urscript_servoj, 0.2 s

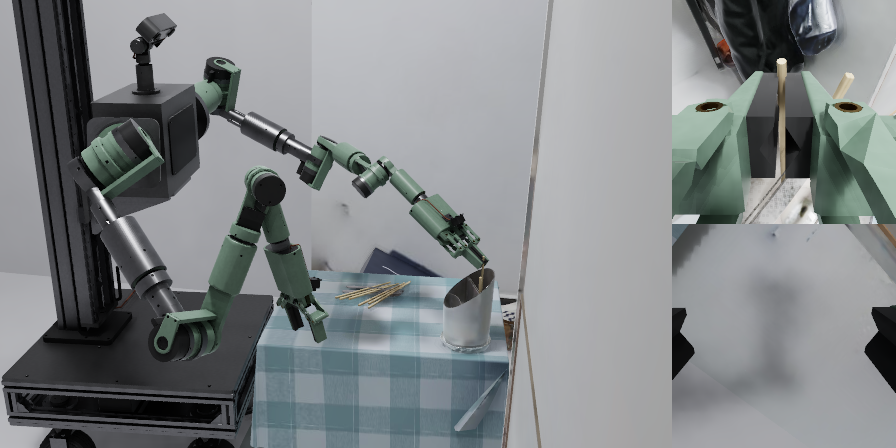R joints 126 -61 -71 -118 44 141 -16, 408 -449 176, 27 1 -96, 61 -78 16, 75. L joints 15 101 -27 -41 -29 36 -37, 762 -128 217, 68 -52 -52, -64 -77 -7, 3. Camera 599 -1777 901, -10 93 -34, 99 10 0
servoj([2.2007, -1.0677, -1.2461, -2.0563, 0.7653, 2.4569, -0.2754]) # right
rq_move(0) # right
servoj([0.2658, 1.7650, -0.4717, -0.7078, -0.4983, 0.6295, -0.6402]) # left
rq_move(244) # left

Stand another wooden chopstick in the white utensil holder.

servoj([0.2758, 1.7672, -0.4419, -0.6863, -0.4980, 0.5969, -0.6642]) # left
rq_move(255) # left
